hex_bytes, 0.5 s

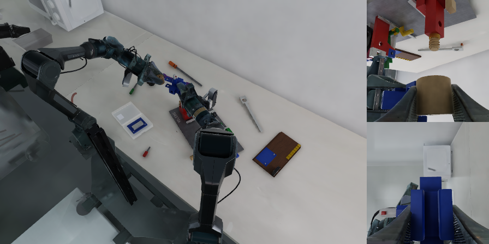R -10 683 646, -50 1 86, 1 100 -1, 34. L -97 682 704, 79 60 -12, 9 7 99, 32. Camera 907, 0 81 58, 100 0 0

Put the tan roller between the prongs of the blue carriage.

800800800800800800FFF7FF804804800800800FFF
